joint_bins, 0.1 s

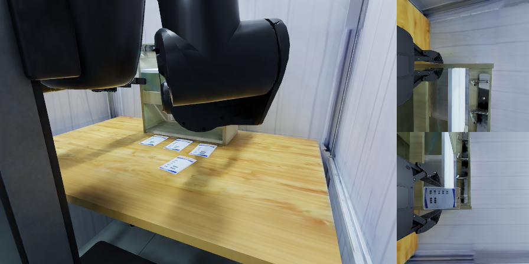R joints 37 -28 20 -132 -4 -12 -30, 382 -171 285, 100 3 9, 4 -100 -1, 73. L joints 29 23 -15 -135 13 12 27, 434 179 238, 99 -1 -12, -2 -100 0, 13. Camera -373 -448 329, 87 39 -31, 41 -91 0

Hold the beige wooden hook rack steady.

126 128 128 129 127 129 128 91 128 128 128 128 128 128 128 0
